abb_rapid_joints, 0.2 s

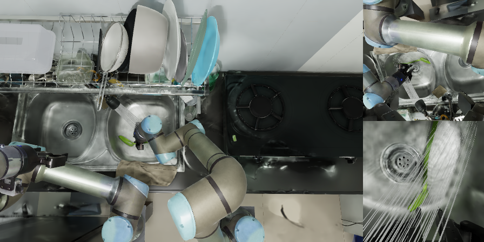R joints 120 -60 113 -153 -72 -65, 390 231 -18, -4 34 -94, -99 -13 0, 25. L joints -18 -160 75 -12 -75 -95, 265 411 458, 22 -17 -96, 21 97 -13, 87. Camera 179 29 1295, 23 -1 -97, 1 -100 2
T_ROB_R: MoveAbsJ [120.1,-59.7,113.4,-152.5,-71.8,-64.7], vmax, fine, tool0;
T_ROB_R: g_MoveTo 24.6;
T_ROB_L: MoveAbsJ [-17.8,-160.2,75.3,-12.0,-74.9,-94.9], vmax, fine, tool0;
T_ROB_L: g_MoveTo 87.5;

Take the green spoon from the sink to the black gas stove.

T_ROB_R: MoveAbsJ [120.2,-59.4,113.1,-152.4,-72.1,-64.4], vmax, fine, tool0;
T_ROB_R: g_MoveTo 24.5;
